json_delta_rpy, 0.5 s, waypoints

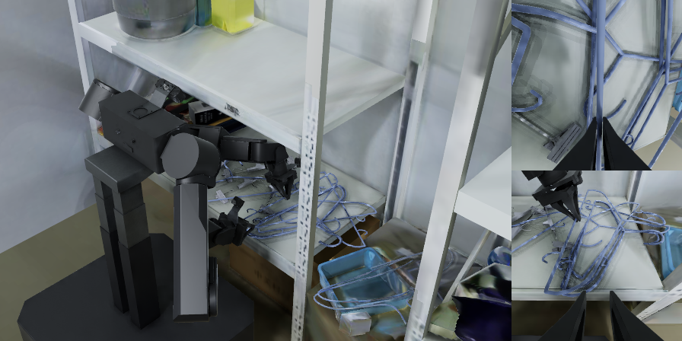R 194 -213 112, 91 2 -41, 2 -100 0, 23. L 430 -156 65, 3 -36 -93, -9 -93 36, 5. Camera -833 -1286 1410, 57 57 -59, 71 -70 0

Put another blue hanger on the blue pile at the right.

{"right": {"position": {"x": 0.0, "y": 0.1, "z": 0.1}, "rotation": {"roll": 0.0, "pitch": -0.1, "yaw": 0.1}, "grip": 0.24}, "left": {"position": {"x": 9.5, "y": -15.6, "z": -19.3}, "rotation": {"roll": 1.1, "pitch": 0.3, "yaw": -0.3}, "grip": 0.00}}
